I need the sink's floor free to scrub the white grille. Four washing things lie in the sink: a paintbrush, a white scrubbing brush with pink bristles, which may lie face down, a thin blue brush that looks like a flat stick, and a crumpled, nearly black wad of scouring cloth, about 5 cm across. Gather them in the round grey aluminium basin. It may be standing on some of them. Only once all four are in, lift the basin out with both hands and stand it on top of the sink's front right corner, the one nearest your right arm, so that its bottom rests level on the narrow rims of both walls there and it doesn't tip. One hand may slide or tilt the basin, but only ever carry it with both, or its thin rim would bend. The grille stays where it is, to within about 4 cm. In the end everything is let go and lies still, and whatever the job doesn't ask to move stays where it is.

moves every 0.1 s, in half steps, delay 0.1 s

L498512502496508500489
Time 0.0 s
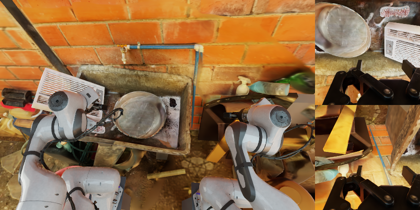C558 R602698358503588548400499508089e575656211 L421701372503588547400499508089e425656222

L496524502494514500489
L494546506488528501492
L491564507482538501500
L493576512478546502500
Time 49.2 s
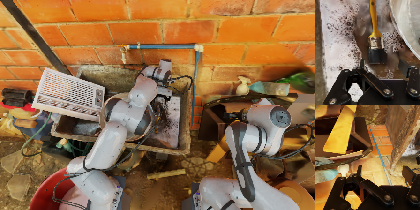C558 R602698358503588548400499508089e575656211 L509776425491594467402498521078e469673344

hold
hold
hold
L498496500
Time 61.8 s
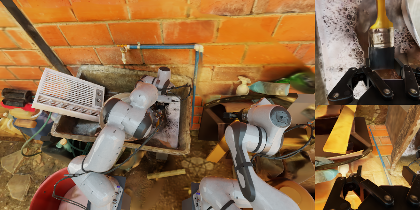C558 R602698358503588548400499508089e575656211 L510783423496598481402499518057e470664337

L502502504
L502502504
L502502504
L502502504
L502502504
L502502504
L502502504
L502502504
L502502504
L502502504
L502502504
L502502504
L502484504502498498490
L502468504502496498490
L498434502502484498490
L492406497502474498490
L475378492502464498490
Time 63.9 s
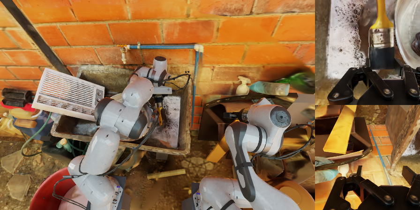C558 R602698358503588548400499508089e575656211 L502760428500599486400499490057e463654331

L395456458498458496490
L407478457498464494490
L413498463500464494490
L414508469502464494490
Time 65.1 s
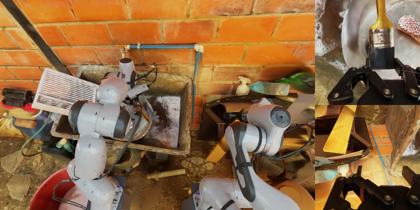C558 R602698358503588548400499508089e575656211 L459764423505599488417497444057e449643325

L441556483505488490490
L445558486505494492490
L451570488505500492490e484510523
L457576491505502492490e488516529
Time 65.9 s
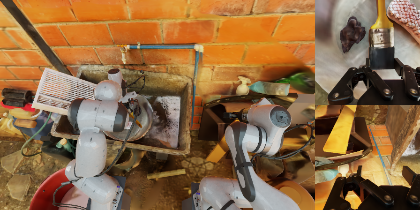C558 R602698358503588548400499508089e575656211 L443781419506599489421498439057e447646331

L508542499505502492490
L508536499504502494490
L506530498504502494490
L506528498505502492490
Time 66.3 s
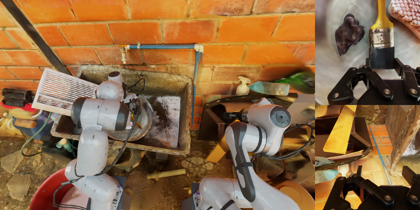C558 R602698358503588548400499508089e575656211 L443786419506599489420498439057e448648333

L506526498505502492490
L506526498505502492490
L506520498504502494490
L508518501504502494490
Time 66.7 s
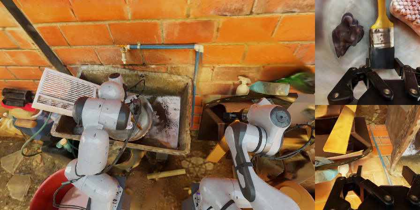C558 R602698358503588548400499508089e575656211 L443789419506599489420498440057e448649334

L508514501505502492490
L508512501505500492520
L506510500505500492520
L506508502504500494520
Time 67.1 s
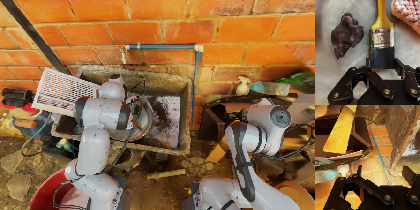C558 R602698358503588548400499508089e575656211 L444790418506599489420498440065e449650335

L506508502504502494512
L506508502504502494500
L506508502504502494500
L504508500504502494500
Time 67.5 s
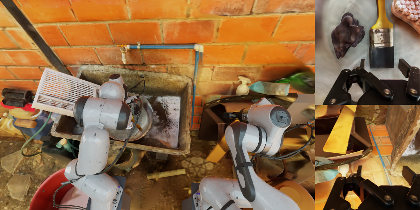C558 R602698358503588548400499508089e575656211 L444790419507599489420499440077e448650335

L500506498
L500502496
hold
hold
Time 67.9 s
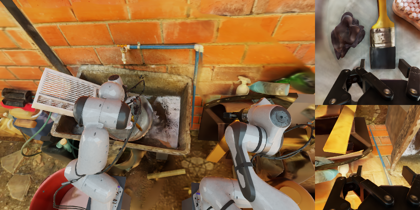C558 R602698358503588548400499508089e575656211 L444791419509599491420501440077e448650335

L502496498
L502496498
L500496498
L500496498
L500496498
L500496498
L500496498
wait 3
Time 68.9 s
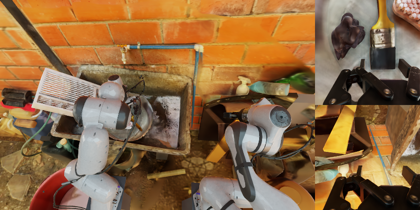C558 R602698358503588548400499508089e575656211 L444791419509599491420502440077e448650335

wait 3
L498480502
L496458504
L486418503502504502500
L474384496504510502500
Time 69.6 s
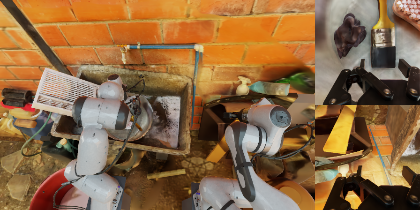C558 R602698358503588548400499508089e575656211 L444787420510599493420504440077e446647332

L448376466508520505473
L431380436510528507473
L422406416510530505477
L425430408510530503488
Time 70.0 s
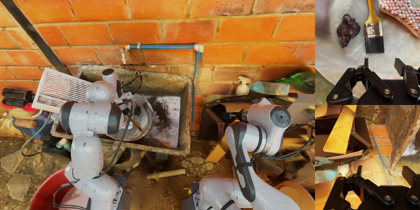C558 R602698358503588548400499508089e575656211 L436771418507600498414505450052e440639322

L432446415512528503500
L434458421514528503500
L434462425516528503500
L431464429516526503500
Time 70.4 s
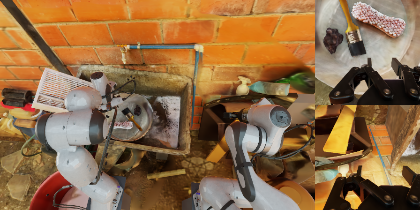C558 R602698358503588548400499508089e575656211 L425764407507600504408507462050e430632307

L429468428512522501500
L429470430510516501500
L435474437508512501500
L448480450506510502500
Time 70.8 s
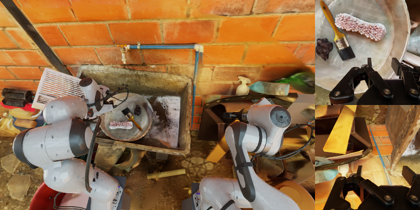C558 R602698358503588548400499508089e575656211 L415760397507599508405509470050e422630296

L457490461504506502500
L462500469502504502500
L464506475
L463510479
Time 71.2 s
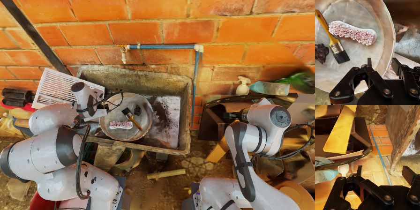C558 R602698358503588548400499508089e575656211 L411760391509599509405511472050e417629289

L465508483502502506500
L467506487502502506500
L469504488
L471502490
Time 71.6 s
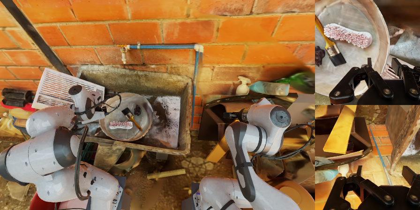C558 R602698358503588548400499508089e575656211 L408761388508599510404511473050e417629287

L471502490
L473502492
L476500494
L480498498
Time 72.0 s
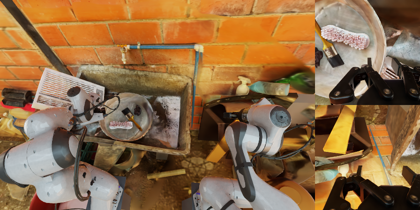C558 R602698358503588548400499508089e575656211 L407762387508599510404511473050e416629286

L482496501
L482496503
L482498503
L484498503
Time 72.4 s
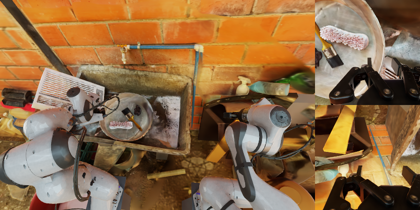C558 R602698358503588548400499508089e575656211 L406762386508599510404510474050e416629286

L490498503
L496498504
L500498504
L500498504
